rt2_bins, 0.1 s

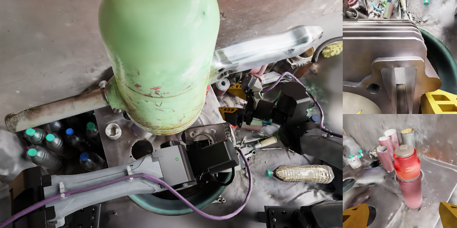R 337 -131 138, 42 86 -29, 87 -47 -14, 70. L 160 -64 148, 30 -37 -88, -95 -16 -26, 40. Camera 28 34 824, 36 0 -93, 1 -100 0

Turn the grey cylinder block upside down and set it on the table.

0 129 128 128 128 127 128 60 129 127 128 127 133 131 214
